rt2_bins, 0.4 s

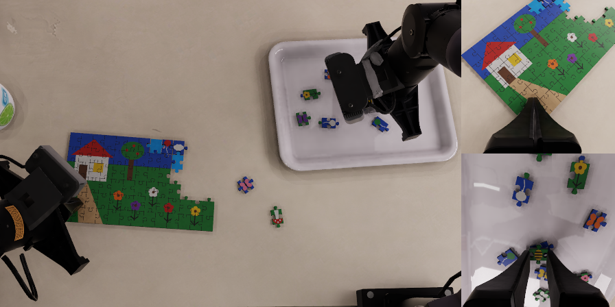R 321 -272 19, 0 0 -100, 96 29 0, 18. L 149 137 15, 34 -41 -85, -74 -67 3, 0. Camera -6 4 836, 28 -9 -96, 2 -100 9

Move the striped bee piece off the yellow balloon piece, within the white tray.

0 112 133 148 129 127 88 226 128 127 129 128 128 127 255
